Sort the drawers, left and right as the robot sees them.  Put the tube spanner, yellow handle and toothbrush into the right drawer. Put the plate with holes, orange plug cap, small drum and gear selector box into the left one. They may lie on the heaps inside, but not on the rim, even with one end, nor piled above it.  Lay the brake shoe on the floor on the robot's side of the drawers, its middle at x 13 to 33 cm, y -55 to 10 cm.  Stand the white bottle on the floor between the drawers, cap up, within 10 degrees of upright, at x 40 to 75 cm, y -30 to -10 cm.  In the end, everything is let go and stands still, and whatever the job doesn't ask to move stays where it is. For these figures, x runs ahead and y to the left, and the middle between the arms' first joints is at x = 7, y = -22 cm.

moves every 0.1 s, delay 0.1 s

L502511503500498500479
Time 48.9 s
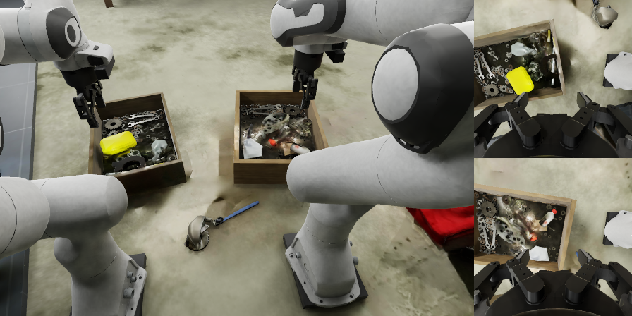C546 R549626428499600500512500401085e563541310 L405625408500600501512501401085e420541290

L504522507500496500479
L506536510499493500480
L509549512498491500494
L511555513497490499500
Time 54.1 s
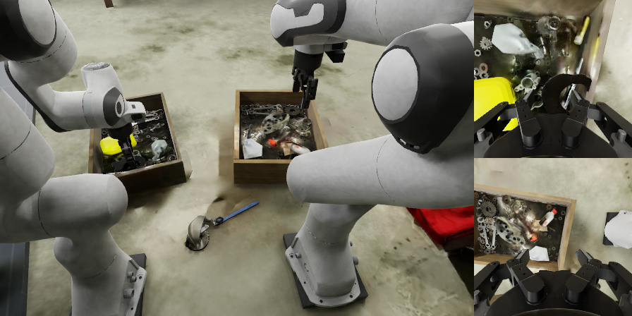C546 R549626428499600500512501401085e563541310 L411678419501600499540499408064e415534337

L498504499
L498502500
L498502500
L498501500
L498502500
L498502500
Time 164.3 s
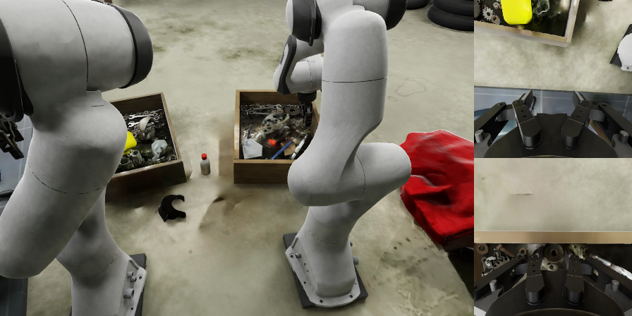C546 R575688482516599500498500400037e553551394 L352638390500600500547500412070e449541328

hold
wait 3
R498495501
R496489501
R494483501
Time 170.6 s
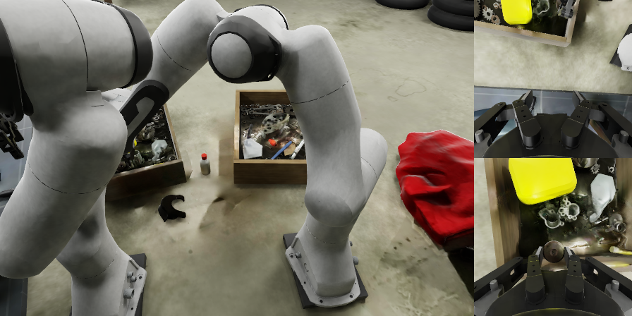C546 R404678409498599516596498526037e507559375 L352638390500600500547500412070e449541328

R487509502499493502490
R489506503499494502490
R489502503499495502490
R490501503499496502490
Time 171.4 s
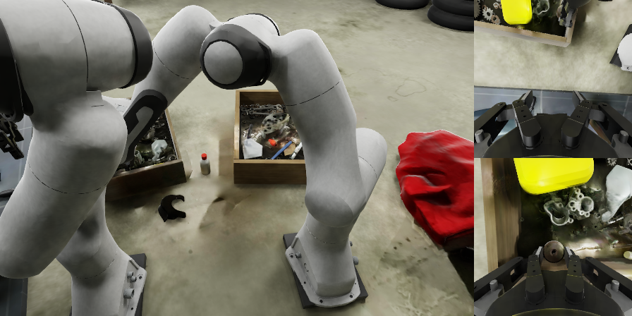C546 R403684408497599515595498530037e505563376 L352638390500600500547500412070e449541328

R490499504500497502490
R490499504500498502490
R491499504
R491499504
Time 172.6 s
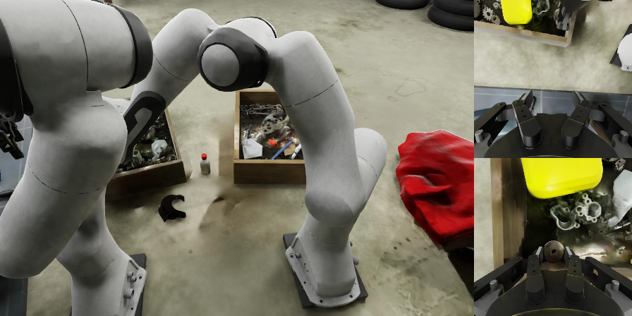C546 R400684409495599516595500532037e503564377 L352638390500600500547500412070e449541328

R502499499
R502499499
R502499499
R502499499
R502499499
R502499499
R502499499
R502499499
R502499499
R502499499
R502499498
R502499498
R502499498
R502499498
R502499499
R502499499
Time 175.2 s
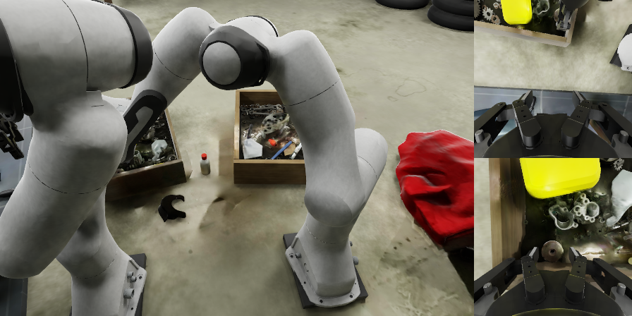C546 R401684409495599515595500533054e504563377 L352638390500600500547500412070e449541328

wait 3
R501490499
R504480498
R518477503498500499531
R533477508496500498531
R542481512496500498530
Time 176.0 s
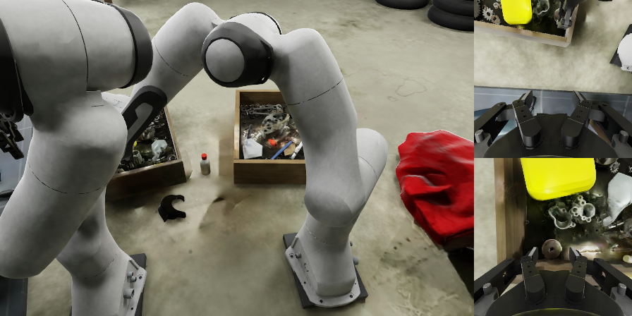C546 R403679409495599513594500533067e507560377 L352638390500600500547500412070e449541328

R549485516495501498518
R551489515495501498507
R548491513495501498500
R546491512496500499500
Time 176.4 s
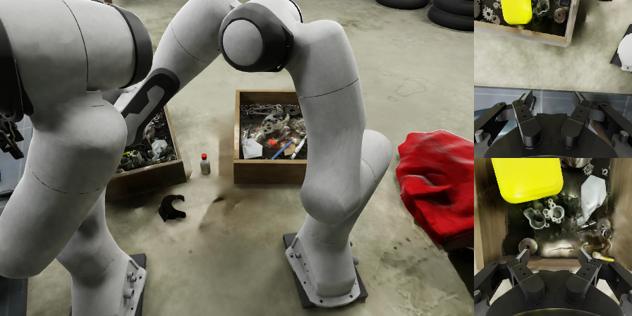C546 R417675415498600508595499532085e516554377 L352638390500600500547500412070e449541328

R545491512496500499500
R542491511496500500500
R540492511496500500500
R535493510497500500500
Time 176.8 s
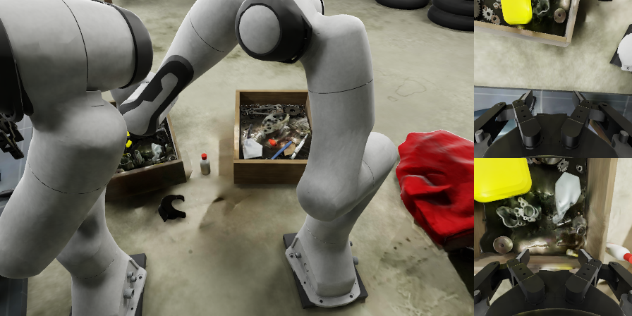C546 R431673419500600503595499532085e523549376 L352638390500600500547500412070e449541328

R529495508497500500500
R523496506
R517496504
R512497503499500501500
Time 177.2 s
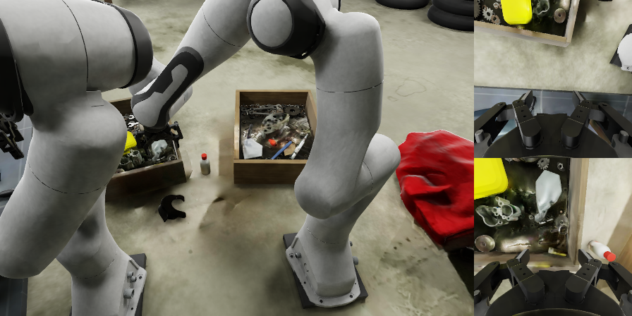C546 R440672422501600501595499532085e527546375 L352638390500600500547500412070e449541328

R507500502
R503503501
R501506501
R499508501
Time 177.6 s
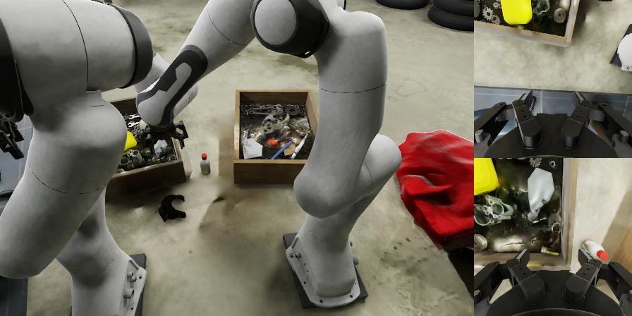C546 R443673422502600500595499531085e529545375 L352638390500600500547500412070e449541328

R499509502
R498507502
R496505503
R495504504
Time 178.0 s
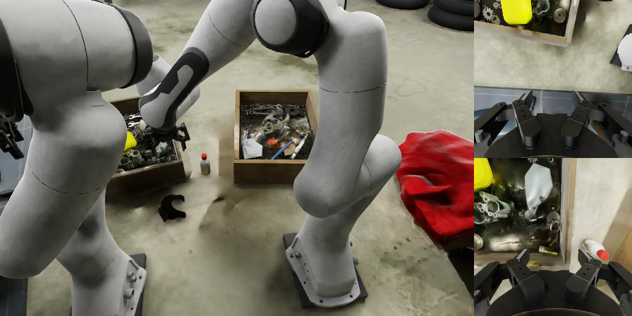C546 R444675422501600500595499531085e529545375 L352638390500600500547500412070e449541328

R494503504
R494503504
R494503504
R495503504
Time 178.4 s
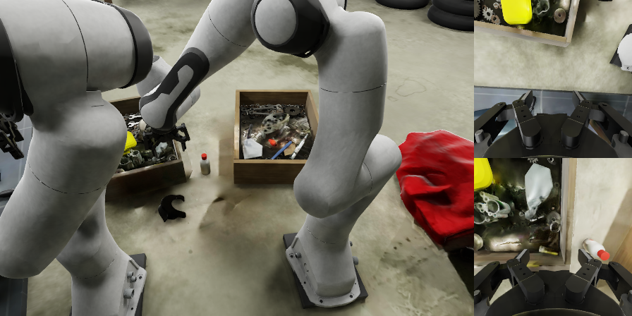C546 R444674422501600500595499531085e529545375 L352638390500600500547500412070e449541328

R496503503
R497504502
R497504502
R497503501
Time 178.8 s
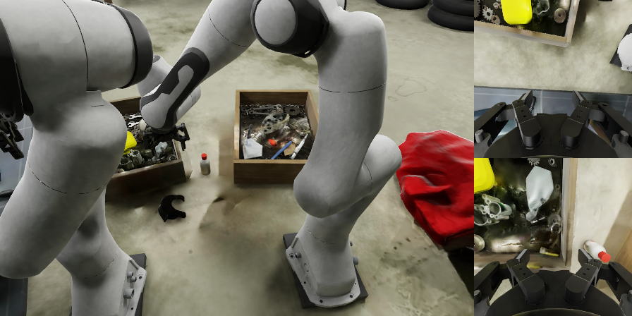C546 R443675422500600500595500531085e529546375 L352638390500600500547500412070e449541328

R498501501
R498500502
R498498502
R498498503
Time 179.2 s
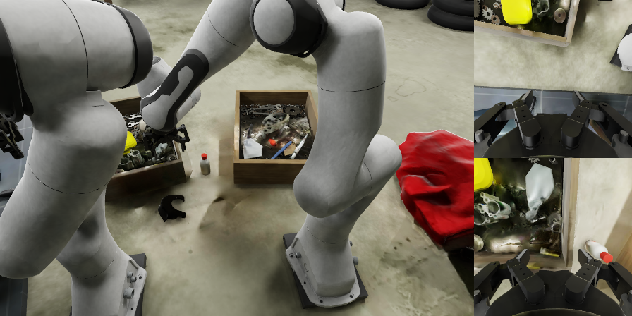C546 R443676422500600500595500531085e529546376 L352638390500600500547500412070e449541328

R499499502
hold
hold
hold
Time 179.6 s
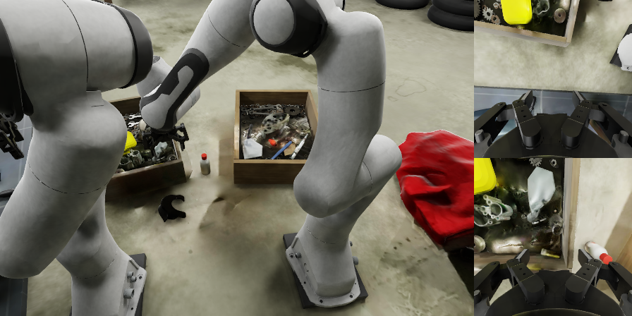C546 R443675423499600500595500532085e529546376 L352638390500600500547500412070e449541328

hold
hold
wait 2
R501502499499501499500
R501505499
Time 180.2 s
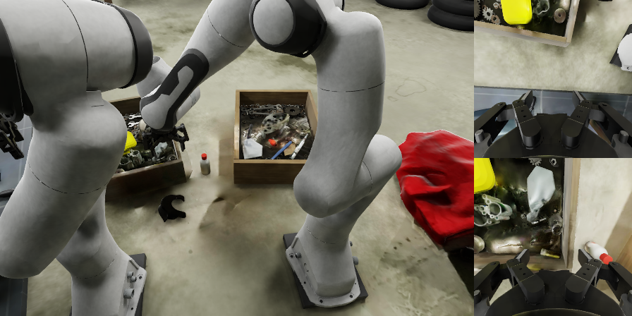C546 R443675423500600500595500532085e528546376 L352638390500600500547500412070e449541328

R501508498
R501510498
R501511498
R501511498
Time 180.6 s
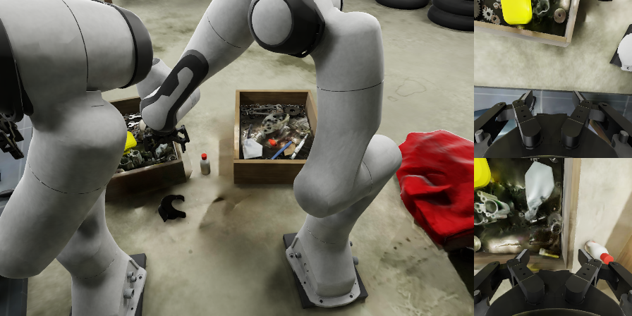C546 R444678422501600499595499532085e528547377 L352638390500600500547500412070e449541328

R500511499
R500511499
R500509499
R500509499
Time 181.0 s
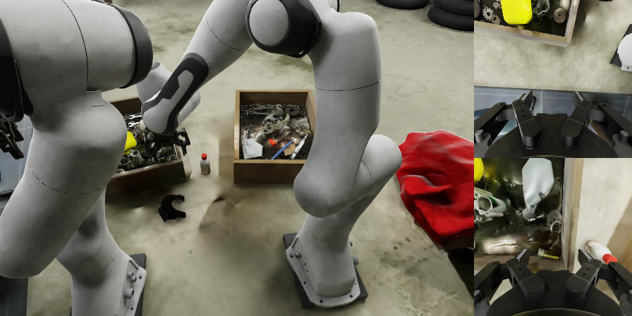C546 R444680422502600498595499532085e527548379 L352638390500600500547500412070e449541328

R501509498
R501510498
R501510497
R502511497
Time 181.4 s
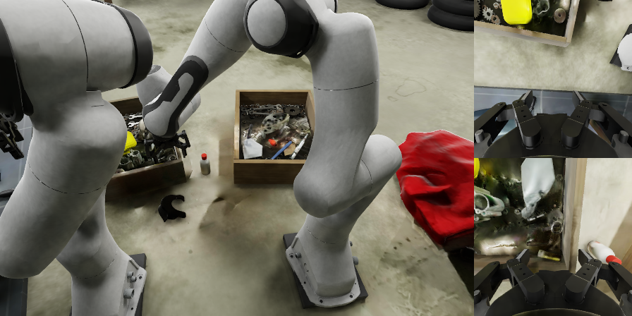C546 R444682421502600498595499532085e526549380 L352638390500600500547500412070e449541328

R503511496
R503511496
R504511496
R504511495
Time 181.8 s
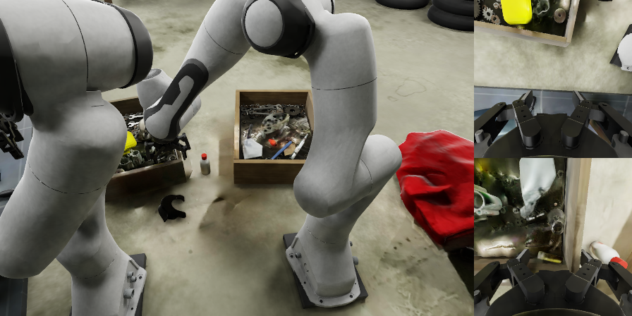C546 R443685421501600498595499532085e526550381 L352638390500600500547500412070e449541328

R504511495
R504509495
R503506496
R503504497
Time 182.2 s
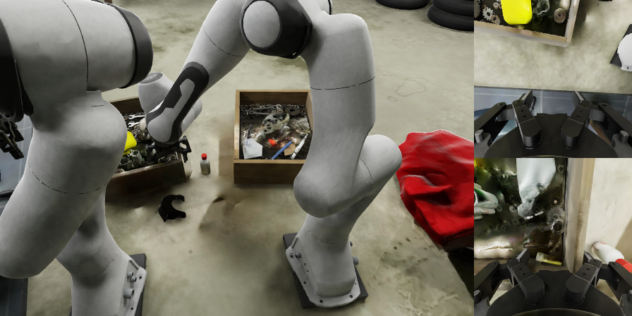C546 R444687420501600497595500532085e525551382 L352638390500600500547500412070e449541328

R503502497
R502501497
R502501497
R503501497
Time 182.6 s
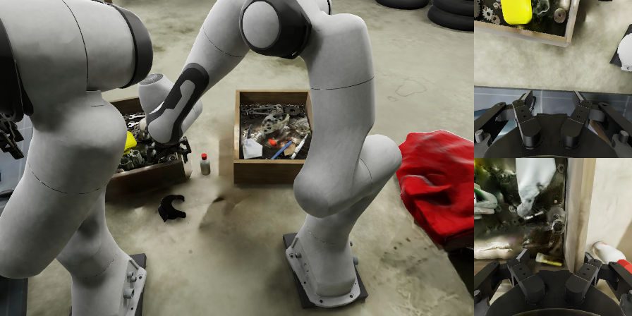C546 R444688420501600498595500532085e525551382 L352638390500600500547500412070e449541328

R503499498
R504498498
R505497498
R505497498
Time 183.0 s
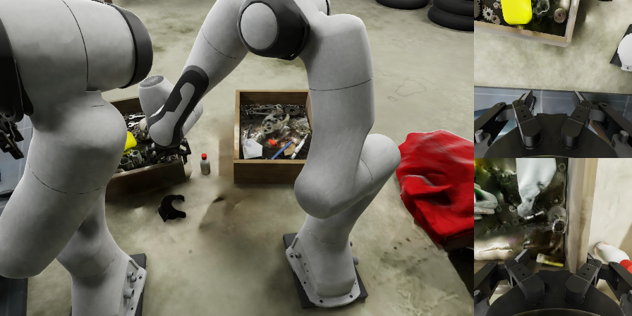C546 R443688420500600499595500531085e524551381 L352638390500600500547500412070e449541328

R504498498
R503499498
hold
hold
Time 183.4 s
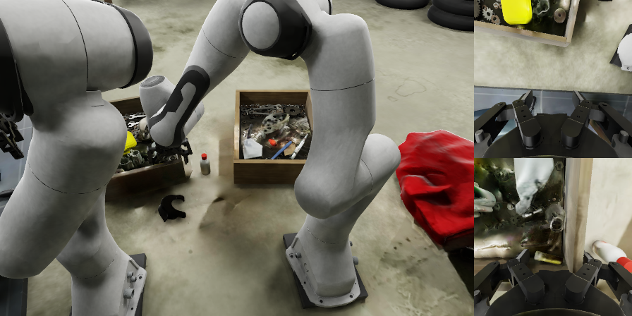C546 R445688419500600499595500531085e525550380 L352638390500600500547500412070e449541328

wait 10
R501499502
R503499503
R504499503
R506500504
R507500503
R508500503
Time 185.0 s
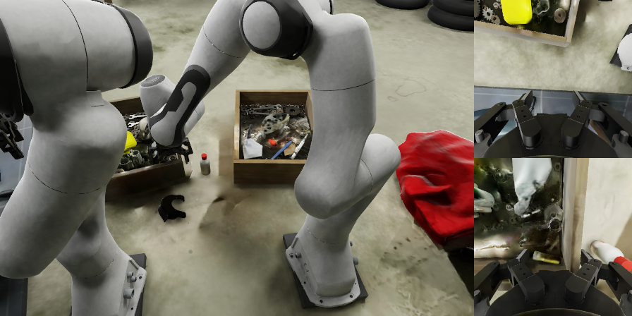C546 R445688420501600500595499531085e525550380 L352638390500600500547500412070e449541328

R510500503
R510500503
R511500503
R511500503
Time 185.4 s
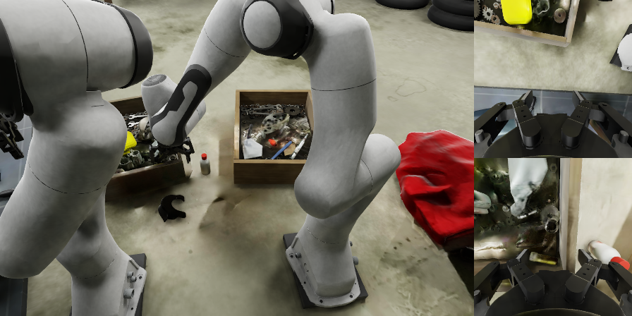C546 R447688421501600500595499530085e525549380 L352638390500600500547500412070e449541328

R511500503
R510500503
R508500504
R506501505
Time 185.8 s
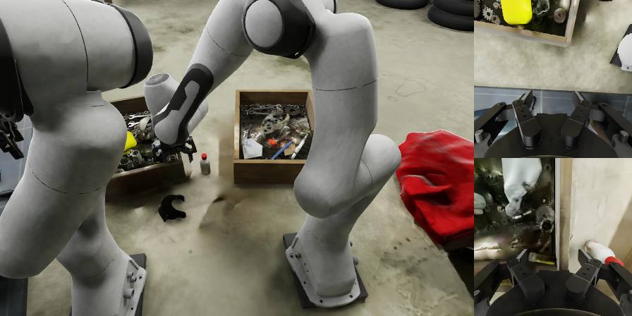C546 R448687421502600500595499530085e526549380 L352638390500600500547500412070e449541328

R505501507
R505501509
R504501511
R503501513
R502502515
R502502517
R502503517
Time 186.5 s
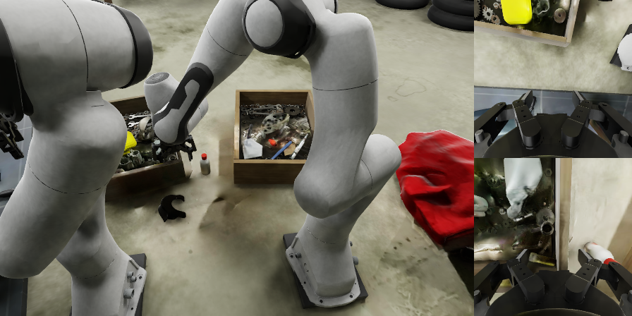C546 R448687423501600501595499530085e526549380 L352638390500600500547500412070e449541328

R502505516
R501506514
R500508512
R497509508
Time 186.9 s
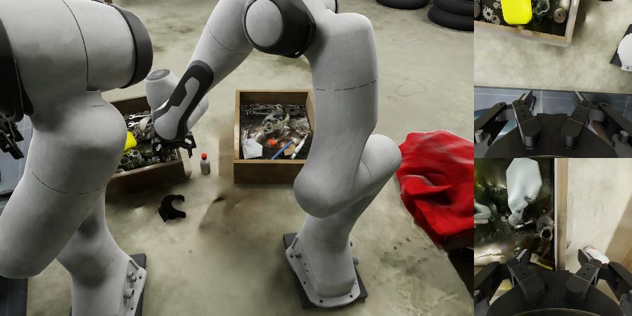C546 R448685426500600502595499530085e527549380 L352638390500600500547500412070e449541328

R495510505497498499500
R492508503497498500500
R490507502497498500500
R490497501497498500500
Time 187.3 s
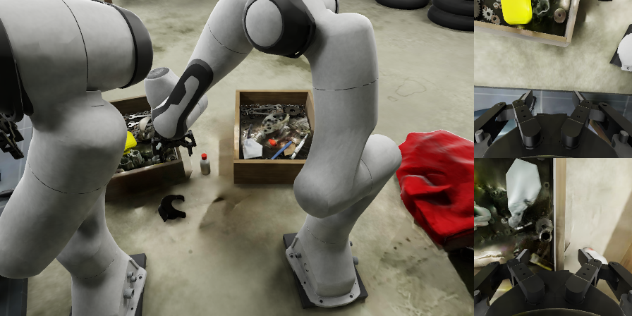C546 R448685426501600501595499530085e527549380 L352638390500600500547500412070e449541328

R490486501497498500500
R490473501
R491461501
R494467500498499502500
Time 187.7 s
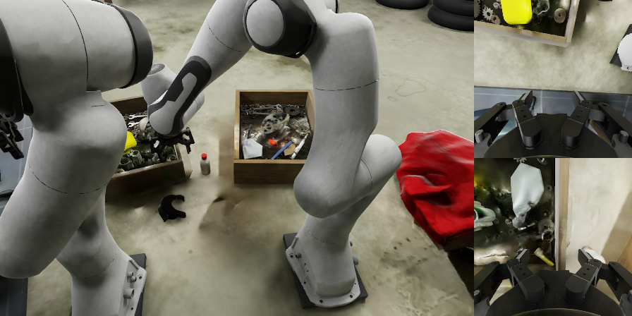C546 R446680427503600501595497531085e527548379 L352638390500600500547500412070e449541328

R496477500498500502500
R498490498497500502500
R499500497496500502500
R499504496495500502500
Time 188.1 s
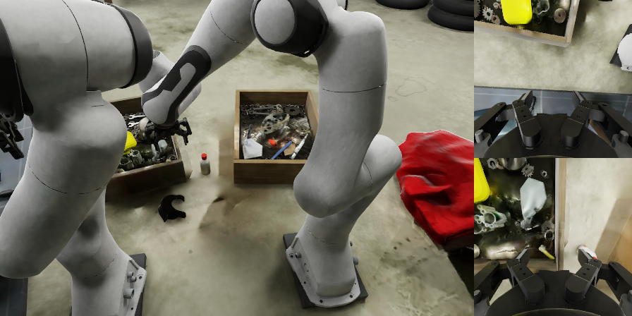C546 R445673428503600503595497531085e529546376 L352638390500600500547500412070e449541328

R498505496495499502500
R498505497496499502500
R498505498
R498505499
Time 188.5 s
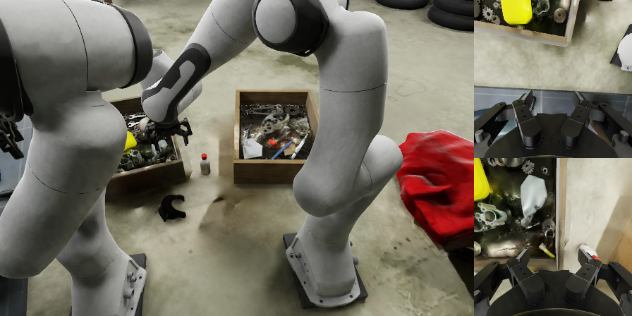C546 R446673427501600500595499531085e530546376 L352638390500600500547500412070e449541328

R497504499
R497503500
R496501501
R497500502
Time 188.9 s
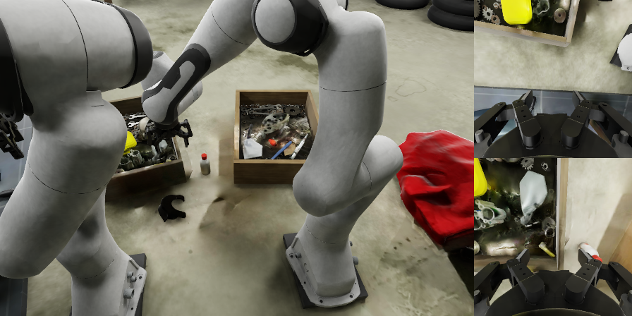C546 R446674426501600498595499531085e530546377 L352638390500600500547500412070e449541328

R497499502
R498499502
R498499502
R499499502
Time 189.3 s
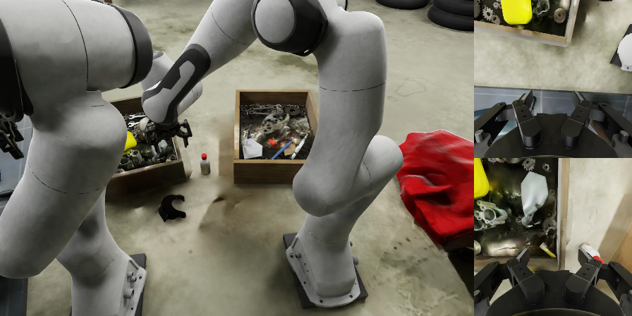C546 R445674426500600499595500531085e530546377 L352638390500600500547500412070e449541328

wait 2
R494493502499496499460
R490486502498493497460
R482475502496487495460
R475466501494482493463
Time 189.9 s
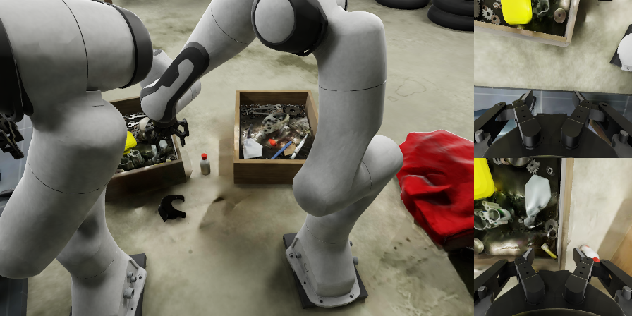C546 R443671427502600498593499537055e529546377 L352638390500600500547500412070e449541328

R471464501493479493478
R470466501492478492490
R473476501492477492500
R477485501492477491500
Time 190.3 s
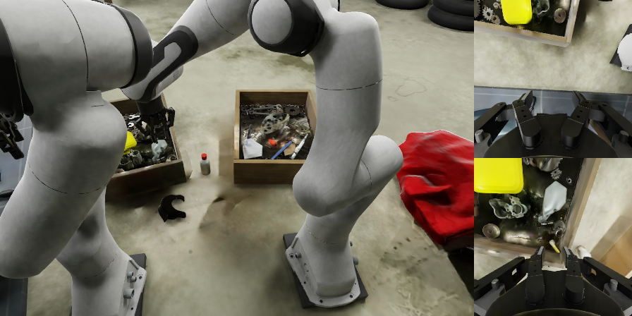C546 R436659428509599492582497558033e526549380 L352638390500600500547500412070e449541328

R483497500492477491500
R487505501493476490500
R494515502495476490500
R498521502496475490500
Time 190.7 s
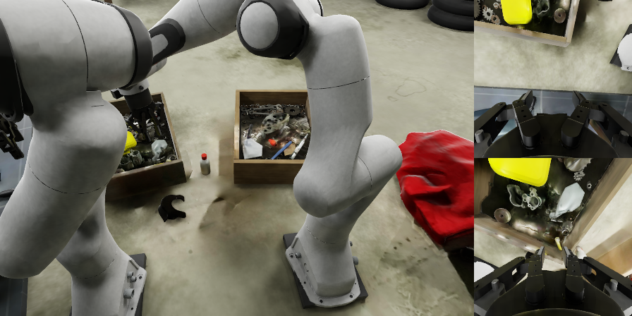C546 R432659426518597485565500576033e522554385 L352638390500600500547500412070e449541328

R503525502497478490500
R506524501499481491500
R506520502500485492500
R506514503501488493500
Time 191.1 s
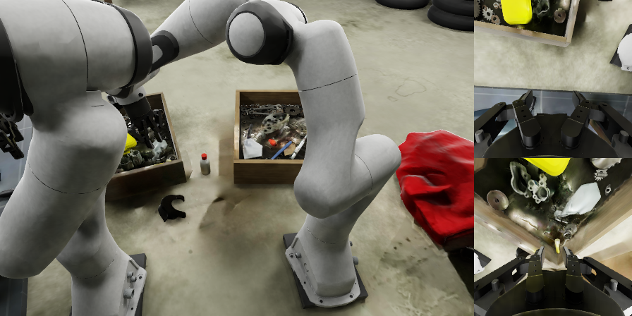C546 R433667425526595483549502587033e517560389 L352638390500600500547500412070e449541328

R506509504503491494500
R505506504504494495500
R505505504505496496500
R505505504505497496500
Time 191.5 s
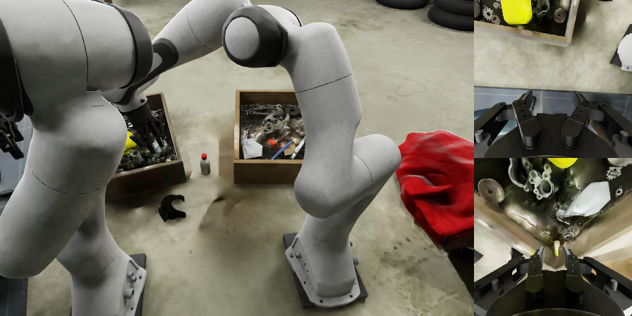C546 R434671425529594483545503589033e516562390 L352638390500600500547500412070e449541328

R506506504505497497500
R506507504505497497500
R506505504505497497500
R505504504505497497500
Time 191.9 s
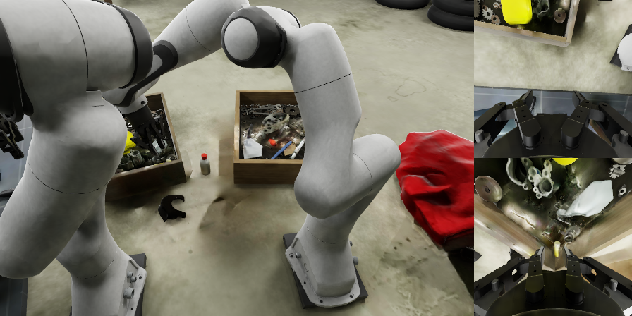C546 R434672424529594482544503590033e516563390 L352638390500600500547500412070e449541328

R505502505505497497500
R505501505506497497500
R504500505506497497500
R504500505506498498500
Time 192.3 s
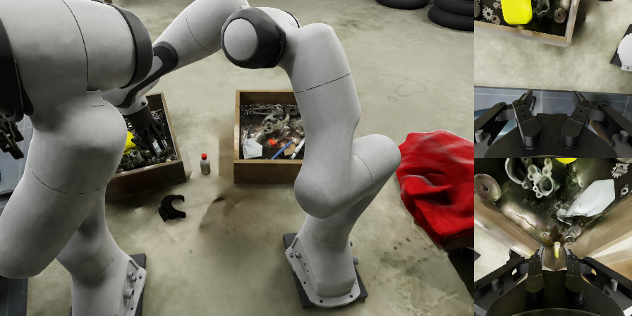C546 R434673425530594483543502590033e515563391 L352638390500600500547500412070e449541328

R503500503505499498500
R503500501503500498500
R503499500
R503499500
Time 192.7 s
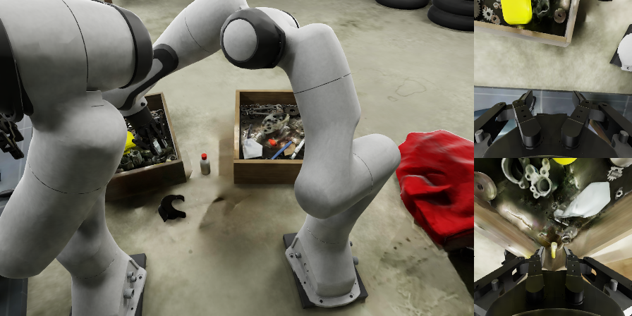C546 R435673425532594487541499591033e515563390 L352638390500600500547500412070e449541328

R503499500
R503498501
R502498500
R502498500
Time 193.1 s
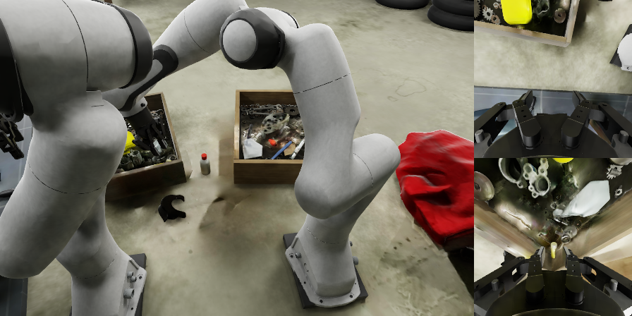C546 R435674426532594487542498591033e515563390 L352638390500600500547500412070e449541328

R501497499
R501497499
R501497499
R501498499
R501498499
R502499499
hold
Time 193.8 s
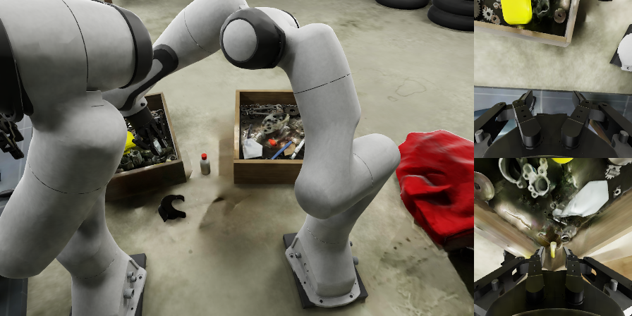C546 R435673426532594487542498591033e515563390 L352638390500600500547500412070e449541328

hold
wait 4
R501501499499496502500
R502502498497492502500
R503505498497491503500
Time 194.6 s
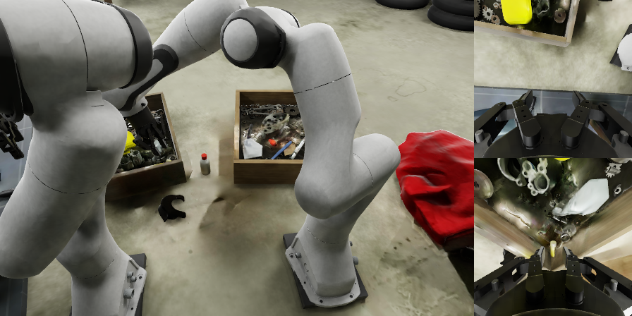C546 R436673425533594487540498591033e515563390 L352638390500600500547500412070e449541328

R503507499497492503500
R503509499497493503500
R504510500497493504500
R503509501498494504500
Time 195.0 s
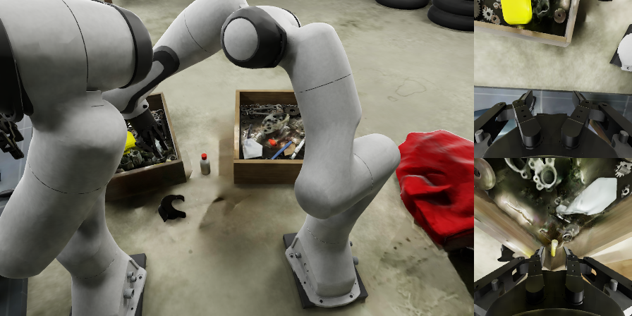C546 R437675424533593487535501594033e515562390 L352638390500600500547500412070e449541328

R503509502498496503500
R502508502499497503500
R501509502499497503500
R501510502499497503500
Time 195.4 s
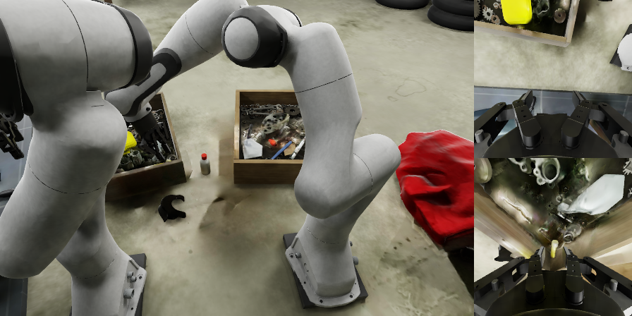C546 R438677423533593486534502594033e516562390 L352638390500600500547500412070e449541328

R501511502500497503500
R501511502500497503500
R501511503500497503500
R501511503500498502500
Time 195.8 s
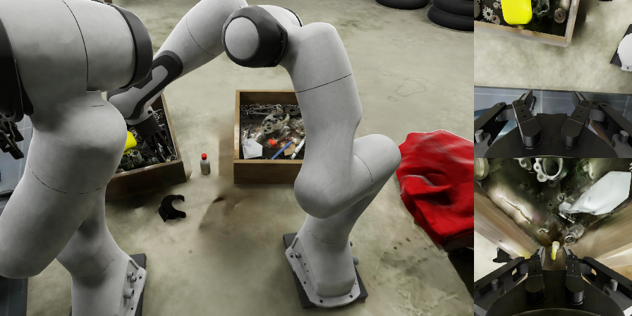C546 R439680422533594487533502594033e516562390 L352638390500600500547500412070e449541328

R501512504500498502500
R501513504500498502500
R499511504500498503500
R499511504500498503500
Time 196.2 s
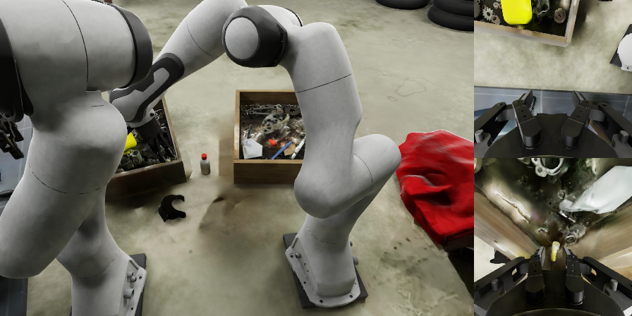C546 R441682422533594487533502594033e516562390 L352638390500600500547500412070e449541328

R499512504500498503500
R499510504
R498508504
R497507504
